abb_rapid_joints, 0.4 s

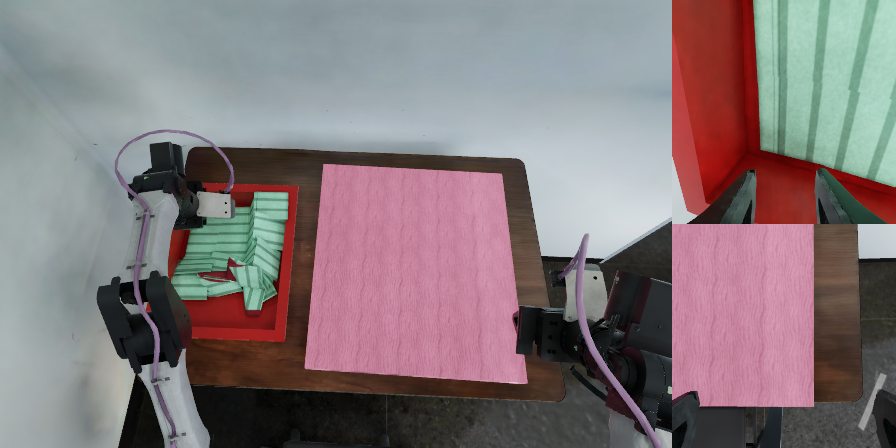R joints -13 73 90 -80 -7 -12, 267 -290 307, 46 1 -89, 2 -100 0, 90. L joints 14 137 121 -56 2 97, 525 373 83, 31 4 -95, -94 -12 -31, 30. Camera 101 24 951, 43 3 -90, 7 -100 0
T_ROB_R: MoveAbsJ [-13.1,73.3,90.3,-80.1,-6.7,-12.4], vmax, fine, tool0;
T_ROB_R: g_MoveTo 89.6;
T_ROB_L: MoveAbsJ [13.6,136.5,120.9,-56.4,2.2,96.5], vmax, fine, tool0;
T_ROB_L: g_MoveTo 30.0;

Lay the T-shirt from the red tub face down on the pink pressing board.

T_ROB_L: MoveAbsJ [13.5,144.1,130.5,-59.9,2.6,98.1], vmax, fine, tool0;
T_ROB_L: g_MoveTo 29.8;
